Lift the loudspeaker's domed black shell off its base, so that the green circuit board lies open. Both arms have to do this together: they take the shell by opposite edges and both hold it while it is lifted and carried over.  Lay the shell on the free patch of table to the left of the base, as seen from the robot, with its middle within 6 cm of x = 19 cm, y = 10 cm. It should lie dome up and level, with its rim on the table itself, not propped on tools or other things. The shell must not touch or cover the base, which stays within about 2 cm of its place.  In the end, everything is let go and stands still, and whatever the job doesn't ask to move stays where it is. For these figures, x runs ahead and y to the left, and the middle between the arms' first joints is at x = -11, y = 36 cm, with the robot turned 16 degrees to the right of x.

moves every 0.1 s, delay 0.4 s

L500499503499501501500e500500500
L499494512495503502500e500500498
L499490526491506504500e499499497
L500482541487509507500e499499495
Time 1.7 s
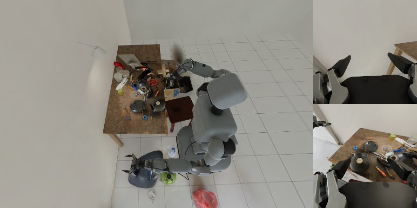C558 R519752464428560466458500591101e660723461 L433785291404526509509500600100e595784284

L503478554483513510500e499498493
L507476568480516512500e499498492
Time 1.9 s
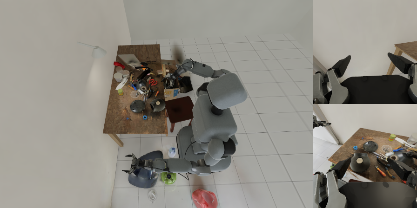C558 R519752464428560466458500591101e660723461 L433784291404525509509501600100e595784284

L514477580478518513500e498498491
L523478593476521514500e498497490
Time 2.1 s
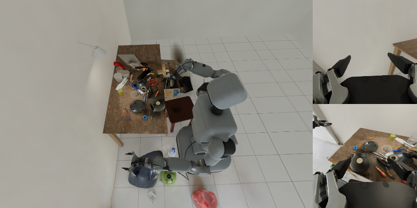C558 R519752464428560466458500591101e660723461 L433782297403522511514510598100e595784283

L534481601475524516500e498497489
L545486605475526517500e498497489
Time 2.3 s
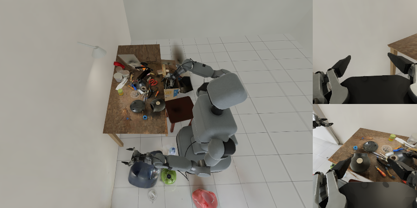C558 R519752464428560466458500591101e660723461 L434777309403517518522525594100e595783282

L557495606475527517500e499497489
L568502603475528517500e499497489
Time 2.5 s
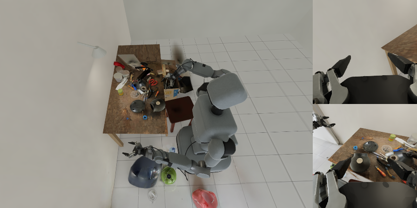C558 R519752464428560466458500591101e660723461 L436774320404512525528538588100e595783280

L577509596477528517500e499496489
L583515586478528517500e499496489
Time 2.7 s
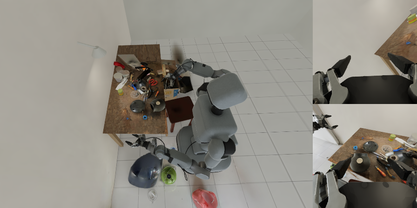C558 R519752464428560466458500591101e660723461 L445769345410506542537561570100e594782278

L586522575479527515500e498496489
L584524562481525514500e498496490
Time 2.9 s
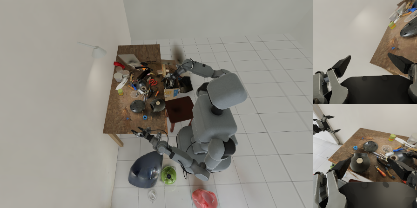C558 R519752464428560466458500591101e660723461 L457769366418504558539578549100e594782276

L578524550484523513500e498497492
L569523538486520511500e499497493
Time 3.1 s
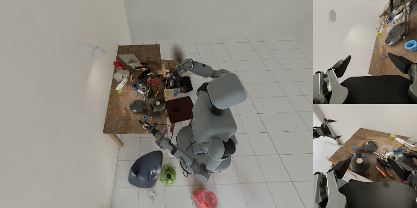C558 R519752464428560466458500591101e660723461 L473771384430506572536589528100e594781274

L557520526489515509500e499498494
L543515517492511507500e500498495
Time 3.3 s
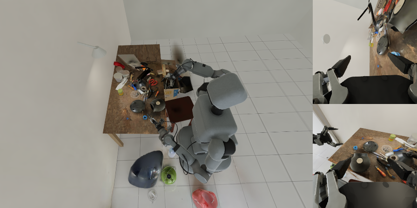C558 R519752464428560466458500591101e660723461 L490776398444510582529595508100e594780272

L527510510495507504500e500499497
L511504504498503501500e499499499
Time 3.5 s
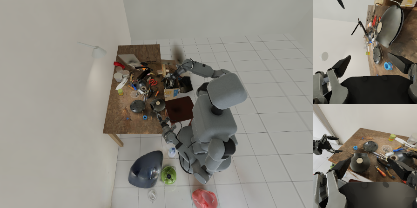C558 R519752464428560466458500591101e660723461 L502780406453514587522598496100e593780270

L503501501
hold
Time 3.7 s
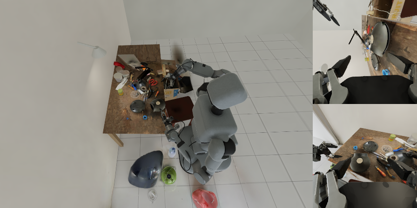C558 R519752464428560466458500591101e660723461 L516785412463519591512598485100e593779269

hold
hold
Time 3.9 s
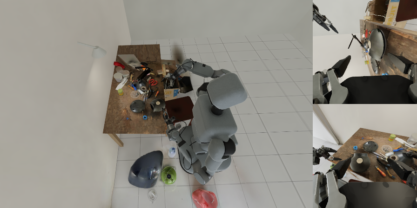C558 R519752464428560466458500591101e660723461 L520787413466521592510598482100e593779269

R498501499501499500500e498499503
R493503497502495500500e492497510
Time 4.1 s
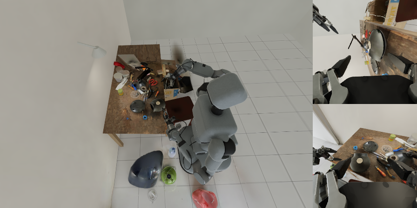C558 R519752464428560466458500591101e660723461 L520787413467521592510598481100e593779269

R487508493505489500500e482494520
R482513490507485500500e473491528
R479518486509480499500e464488534
R478523483512476498500e454485538
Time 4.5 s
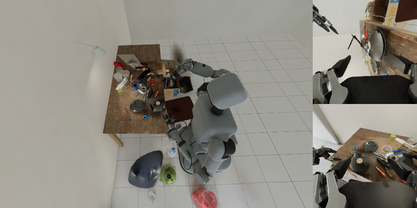C558 R518752464428560466457499590101e659723462 L520787413467521592510598481100e593779269

R478528482514473497500e446482538
R481533482515470496500e439479536
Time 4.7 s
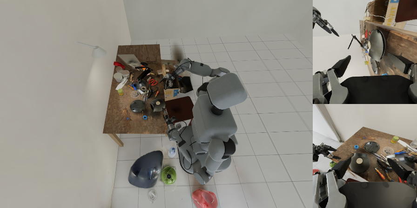C558 R516753463430561463451497587101e656722465 L520787413467521592510598481100e593779269

R485537485516468494500e433476532
R489539491518468493500e430475525
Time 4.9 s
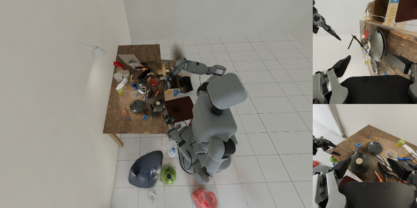C558 R511758458438565457436489576101e647718474 L520787413467521592510598481100e593779268

R492538497519468492500e428474518
R495536504520468491500e429474511
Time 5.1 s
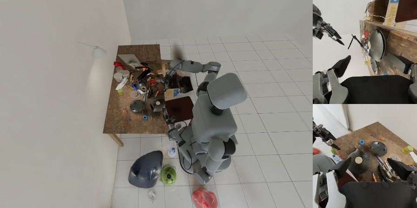C558 R506763454449571452421483559101e635715482 L520787413467521592510598481100e593779268

R496532511520470491500e432475504
R496526517519472491500e439478499
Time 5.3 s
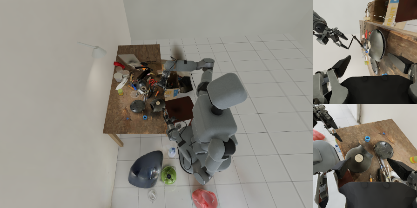C558 R503771451464579451409481537101e621710488 L520787413467521592510598481100e593779268

R495520519517476492500e447481495
R494513519514481494500e457483493
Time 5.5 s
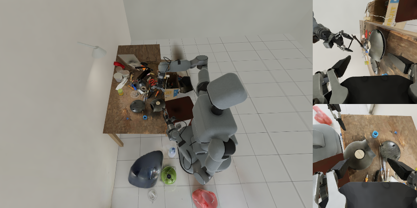C558 R502778450479588456402483511101e607704492 L520787413467521592510598481100e593779268

R495507517511486495500e469487493
R497504511507492497500e481493495
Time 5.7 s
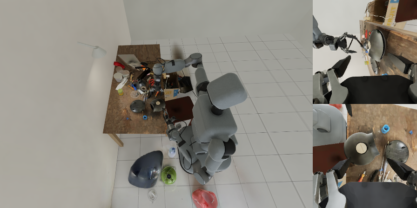C558 R501784452494594466401489487101e594699492 L520787413467521592510598481100e593779268

R499502505503497499500e493497498
R501501503
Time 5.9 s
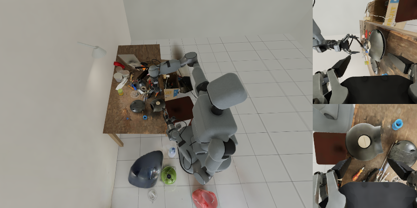C558 R500787455502597475404495473101e585697492 L520787413467521592510598481100e593779268

hold
hold
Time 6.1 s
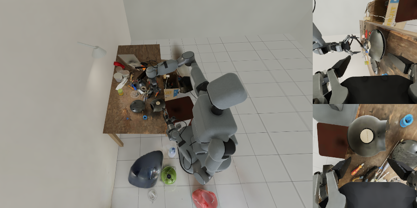C558 R499789458508598484408501462101e578694490 L520787413467521592510598481100e593779268

hold
R499506503500500500485 L500506500500500500460
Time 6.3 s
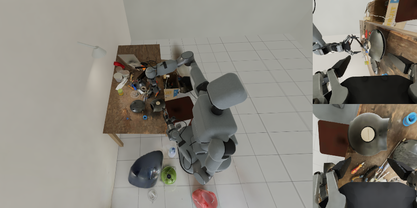C558 R499789459509599486408503461101e577693490 L520787413467521592510598481100e593779268

R498511504500500500485 L501512501501500500460
R499514504500500499488 L501517501501500500460
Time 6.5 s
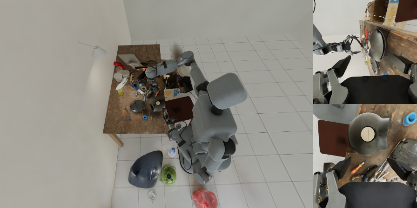C558 R499789459509599486408503461101e577693490 L520787413467521592510598481100e593779268

R499514504 L502519501500500500460
R499515504 L501518501500500500460
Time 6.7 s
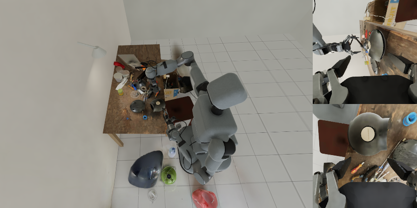C558 R499789459509599486408502460100e577693490 L520787413467521592509598481096e593779268

R500514503 L501516501500500499464
R500513502 L501515503500500499479
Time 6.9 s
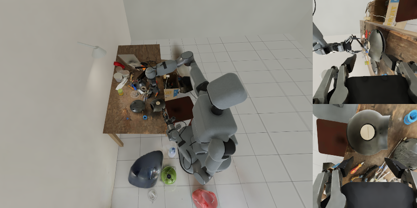C558 R498792460509599486408502460088e576693490 L520789413467520592509598482066e593779269

R500512502e493494498 L501512505501500500491
R500512502e493494498 L500512505
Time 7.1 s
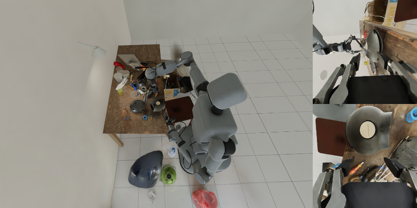C558 R498794460509599486408503460086e575693490 L521792414467520592509598482049e594779269

R501510502500499500500 L500511505
R500509500 L500509505
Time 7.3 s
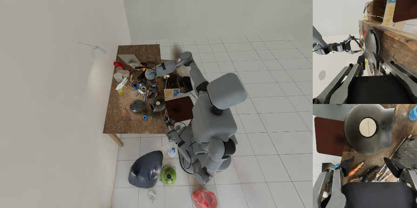C558 R498797461509599485408503460086e574693489 L521795413467520592509598482018e594779269

R501509500 L500508504
R500508501 L499508503
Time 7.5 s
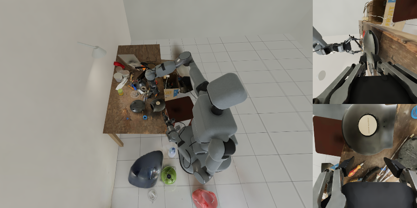C558 R498799461509599486408503460086e573692489 L521797414467519592509598483013e594780269

R500507501 L499507503
R500506501 L500505504
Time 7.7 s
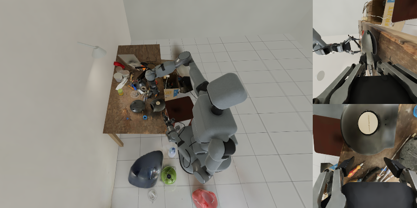C558 R498801462509599485408502460086e572692489 L521799415467519592509598482013e594780270

R501506500 L500504504
R500505500 L499503503
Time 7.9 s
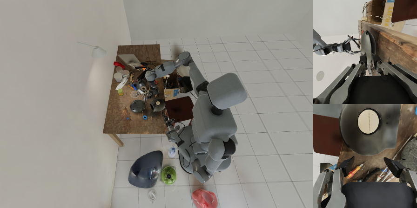C558 R498803462509599485409502460086e571692488 L521801415467519592509598483013e594780271

R501505500e495495498 L498502504e494500500
R501505500e495495498 L498501505e493500501
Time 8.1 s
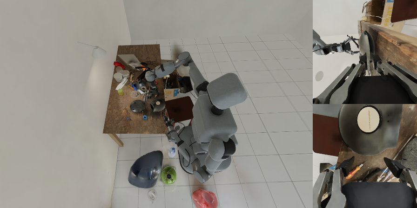C558 R498804462509599485409502460086e571692488 L521803416467519592509598483013e594780271

R501505500 L498501505
R500504499 L498502505
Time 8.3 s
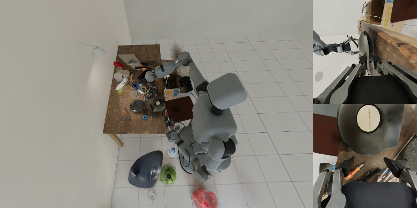C558 R498805462509599485409502460086e570692488 L521803416467519592509598483013e593780272

R500505498 L497501505
R501505498 L497501505501500500500
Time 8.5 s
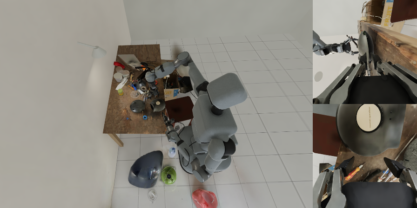C558 R498806462509599485409503460086e570691488 L520804417467519592509598483013e593780272

R501505499 L497501505
R501506499 L498502506
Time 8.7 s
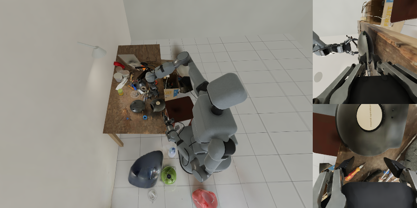C558 R498807462509599486409503460086e569691488 L520804418467520592509598482013e592780272

R501505499 L498501506
R501503499 L499500504e494499500
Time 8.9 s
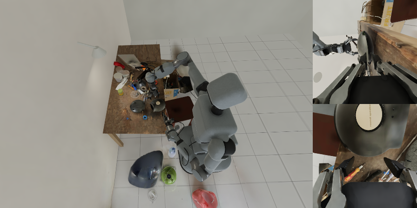C558 R498807462509599486409502460086e569691488 L520805418467519593509598483013e591781273

Le494499498
hold
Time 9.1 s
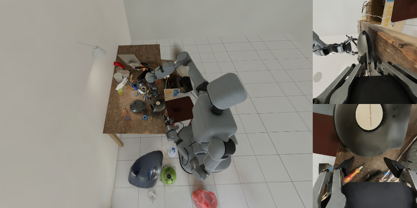C558 R498808461509599485409502460086e568691487 L519805419467519593509598483013e591781274

hold
hold
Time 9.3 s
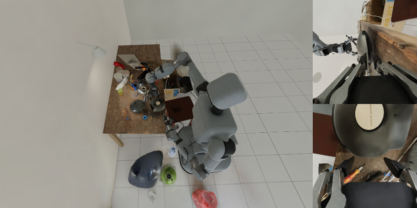C558 R498809461509599485409503460086e568691487 L519805420467519593509598483013e591781274

hold
hold
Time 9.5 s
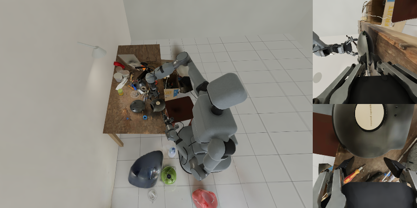C558 R498809461509599485409503459086e568691487 L519805421468519593509598483013e589781274

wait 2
R501501499 L499500503
R501501498 L498500505
R502501497 L498499507
R502501497 L498499507
R502501497 L498500506
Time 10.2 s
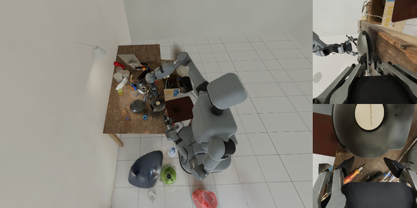C558 R498809461509599485409503460086e568691487 L519805420467519593509598483013e589781274

R502500498 L499500505
R502500498 L499500505e492499500
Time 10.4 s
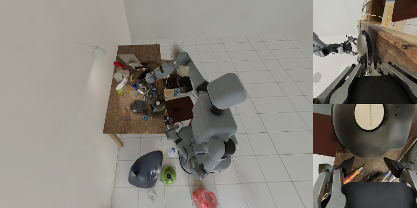C558 R498810461509599486408503460086e568691487 L519806421467519593509598483013e589781275

R501500498 L499500504e491498499
R501500497 L500500503
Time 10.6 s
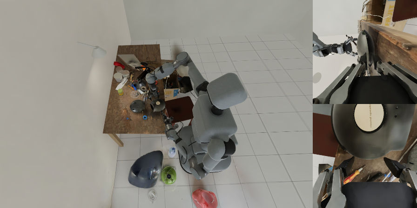C558 R498810460509599485408503460086e568691487 L518805422467519593509598484013e588781276

R502500497 L499501502
R502500495 L499501502
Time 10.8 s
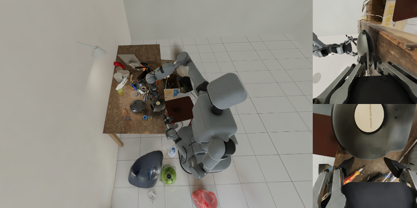C558 R499810460509599485408503460086e568691487 L518806423467519593509598484013e588781276

R502499494 L500501503
R502499493499499500495 L500501503
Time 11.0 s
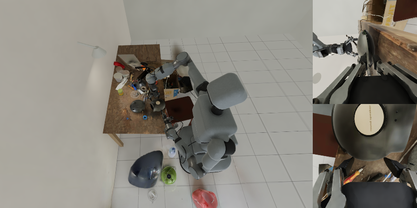C558 R499810460509599486408503460086e568691487 L518805424467518593509598484012e586781276

R502499492499499500495 L500501503e493498499
R503499491 L500500503500500500494e491498498
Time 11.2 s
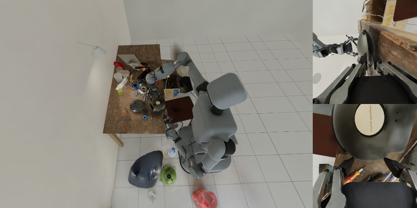C558 R499810460509599486408503460086e568691487 L518805424467518593509598484012e585781276

R503499490 L500500503500500501494
R504499488 L500499503500500501495
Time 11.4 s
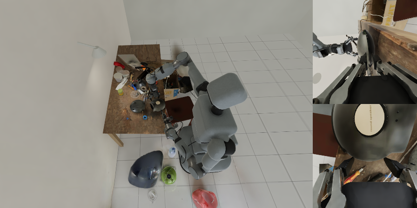C558 R499810460509599487408503460086e568691487 L518805424467518593509598484012e585781276

R504500488 L501498502
R505500487 L501497502
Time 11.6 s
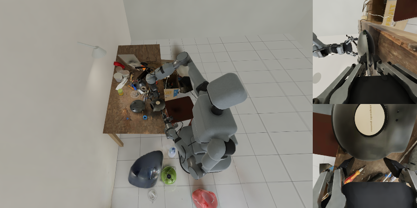C558 R499810460509599487408503460085e568691487 L518805424467518593509598484012e584780276

R505500486 L500496503
R505499486497498499500 L500496503500500500507e494498499
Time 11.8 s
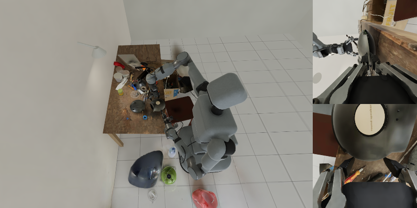C558 R499810460509599487408503460084e568691488 L518805424467518593509598484007e583780275

R505499486497498499500 L500496503e494498499
R505499486497498499500 L501496503
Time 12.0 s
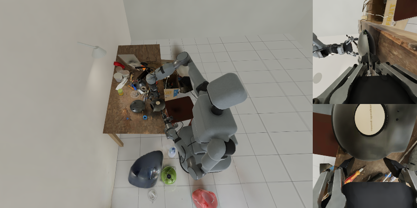C558 R499810460509599488408503461084e569691488 L518805424467518593508598484006e583780275

R505499486497498499500 L501496502
R505499486497498499500 L501496502
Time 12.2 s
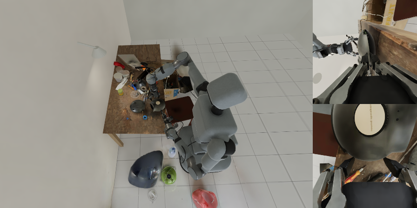C558 R499810460508599488408503461084e569691488 L518805424467518593508598484006e583780275

R505499486497498499500 L500496503
R505499486497498499500 L500496503
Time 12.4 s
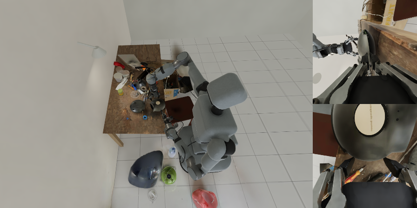C558 R499810460508599488408503461084e569691488 L518805424467519592509598483006e582779274

R505499486497498499500 L500496503
R505499486497498499500 L500496503
R505499486497498499500 L500496503
R505499486497498499500 L500496503
R505499486497498499500 L500496503
R505499486497498499500 L500496503
R505495486497498499500 L500491503
R505491486497498499500 L500486503
R504487486497498499500 L499481503
R503484486497498500500 L498478503
R503483486497499500500 L498477503
